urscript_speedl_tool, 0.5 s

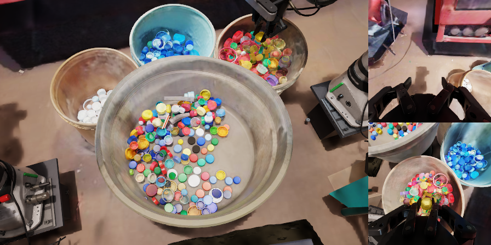R 260 677 638, -12 99 -7, -54 0 84, 35. L -726 505 467, -17 88 44, 95 3 31, 89. Camera 1101, 0 91 41, 100 0 0

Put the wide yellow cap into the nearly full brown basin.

speedl(in_tool([-0.026, 0.011, 0.061, 0.00, 0.00, 0.00]), a=5) # right
rq_move(217) # right
speedl(in_tool([0.000, 0.000, 0.000, 0.00, 0.00, 0.00]), a=5) # left
rq_move(0) # left
